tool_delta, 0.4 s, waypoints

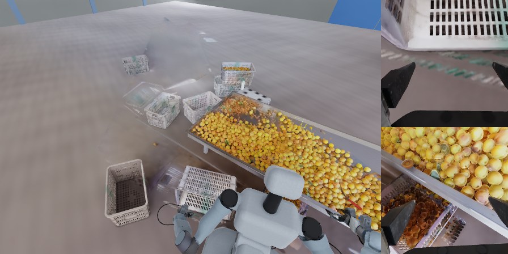R 960 1226 536, 0 58 81, 100 0 -1, 101. L -33 1664 715, 16 79 59, 96 0 -26, 101. Camera 1771, 0 67 74, 100 0 0

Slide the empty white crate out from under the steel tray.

L477495560500489500500
